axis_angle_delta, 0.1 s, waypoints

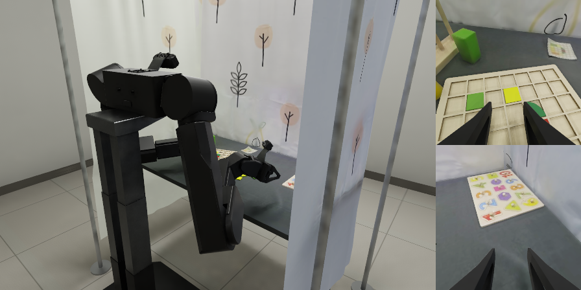R 332 -300 114, 82 -34 -45, -39 -92 0, 38. L 530 190 42, 89 8 -44, 11 -99 4, 37. Camera -559 -776 589, 72 60 -34, 64 -77 0

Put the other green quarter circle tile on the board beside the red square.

right position: 0.0 0.0 -0.1; rotation: -0.73 -0.31 0.61 0.1; gripper: 3.8
left position: 1.4 -1.7 -0.1; rotation: -0.02 -0.06 -1.00 2.9; gripper: 3.8
